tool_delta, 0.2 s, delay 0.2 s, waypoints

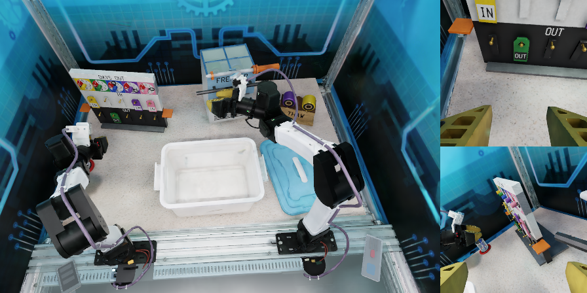R -16 652 594, -92 7 38, 38 40 84, 73. L -450 796 530, 2 45 89, 100 -2 -1, 43. Camera 945, 0 85 53, 100 0 0

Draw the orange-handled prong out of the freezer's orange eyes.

R529515476502505465501 L526560504483503524501
